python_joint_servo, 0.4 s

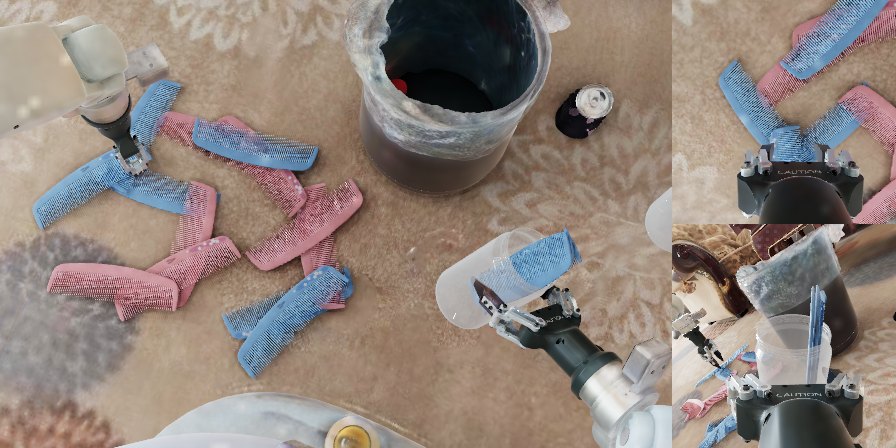R joints -63 66 11 69 31 -6 -45, 426 -81 153, 48 79 -37, 62 -61 -50, 86. L joints 6 -43 79 -48 -60 33 25, 401 478 36, -4 3 -100, -57 -82 0, 58. Camera 107 6 1215, 26 12 -96, 41 -91 0
right.servo_j([-1.096, 1.150, 0.198, 1.201, 0.543, -0.109, -0.790])
right.gripper.move(0.086)
left.servo_j([0.110, -0.751, 1.375, -0.831, -1.044, 0.571, 0.431])
left.gripper.move(0.058)

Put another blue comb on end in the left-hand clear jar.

right.gripper.move(0.045)
left.servo_j([0.090, -0.794, 1.441, -0.749, -1.159, 0.564, 0.431])
left.gripper.move(0.057)
